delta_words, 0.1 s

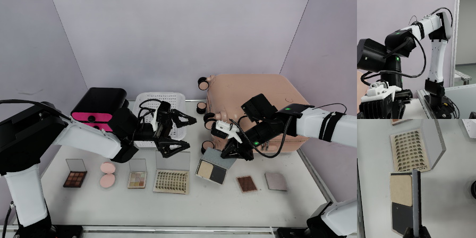R 155 505 383, -64 77 4, 22 14 97, 4. L 30 372 360, 94 -25 -25, -25 1 -97, 91. Camera 682, 0 67 75, 100 0 0

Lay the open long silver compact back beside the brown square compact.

R right 5 down 22 near 10 tipnear 4 ccw 9 tipright 11 close 4 L right 1 down 3 away 1 tipaway 0 open 1
